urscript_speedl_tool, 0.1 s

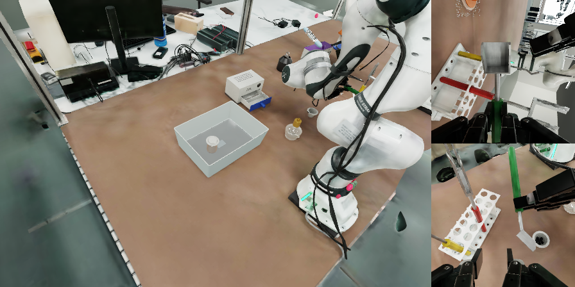R 681 562 995, 7 80 -60, -99 -1 -12, 37. L 645 590 883, 94 26 23, 19 -94 28, 16. Camera 788, 5 76 65, 100 -7 0

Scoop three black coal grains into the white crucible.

speedl(in_tool([0.000, 0.000, 0.000, 0.00, 0.00, 0.00]), a=5) # right
rq_move(147) # right
speedl(in_tool([-0.032, 0.022, 0.009, -0.14, -0.17, 0.70]), a=5) # left
rq_move(255) # left
